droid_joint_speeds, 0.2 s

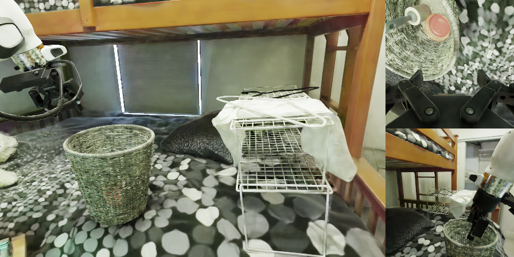R joints 23 -33 31 -150 8 142 -7, 364 -295 379, 17 -34 -92, 60 78 -18, 88. Camera -492 -237 551, 81 -50 -30, -53 -85 -5

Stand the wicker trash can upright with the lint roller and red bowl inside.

[0.00, 0.00, 0.00, 0.00, -0.01, 0.00, 0.01, 0.00]
